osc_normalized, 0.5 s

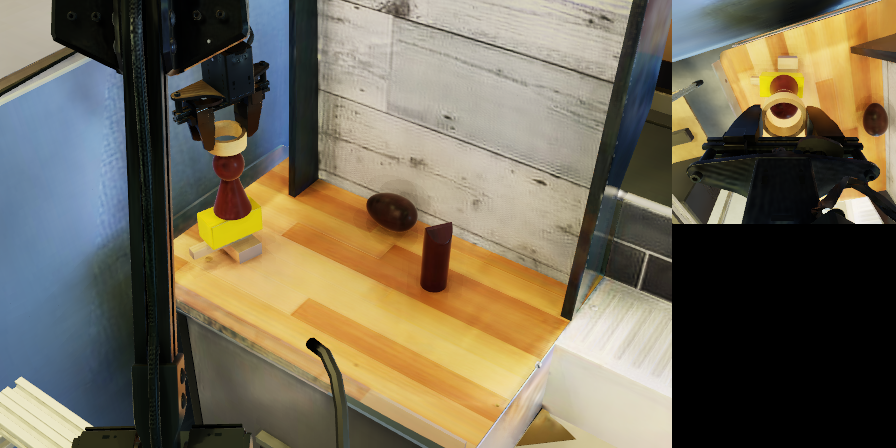R 320 255 152, 0 -1 -100, 97 -25 0, 39. Camera -185 -262 601, 62 48 -62, 61 -79 0

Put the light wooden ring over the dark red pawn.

[-0.007, -0.003, -0.117, -0.010, 0.008, 0.001, -0.18]
